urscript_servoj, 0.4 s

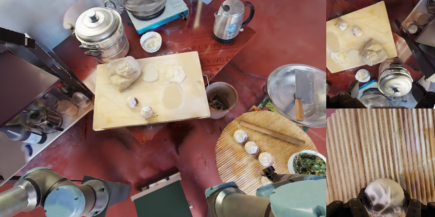R joints 27 -84 157 -164 -88 -8, 244 -466 -55, 4 3 -100, 81 58 5, 60. L joints 80 -114 87 -91 -85 -8, 410 390 540, 47 1 -88, 0 100 2, 87. Camera 181 -90 852, 34 19 -92, 22 -97 -12
servoj([0.4768, -1.4589, 2.7442, -2.8612, -1.5325, -0.1403]) # right
rq_move(79) # right
servoj([1.3925, -1.9926, 1.5246, -1.5891, -1.4819, -0.1400]) # left
rq_move(1) # left

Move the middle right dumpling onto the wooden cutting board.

servoj([0.4776, -1.4937, 2.7414, -2.8226, -1.5325, -0.1398]) # right
rq_move(80) # right
rq_move(0) # left
